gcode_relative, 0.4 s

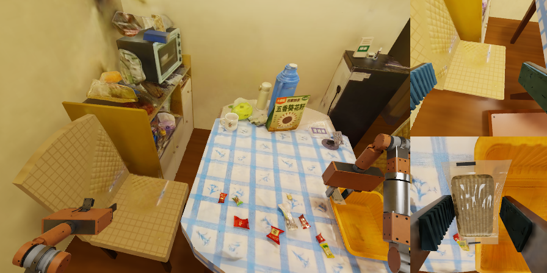R 480 -516 104, 0 2 -100, -17 -98 -2, 48. L 409 380 126, 73 -1 -68, -1 -100 0, 88. Base. Camera 60 2 791, 74 0 -67, 0 -100 0

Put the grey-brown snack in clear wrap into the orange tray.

T1 G91 G1 X-38.8 Y-124.1 Z-25.4 A-0.5 B0.0 C-0.8 S43.8
M100 (base) 0.0 0.0 -0.5
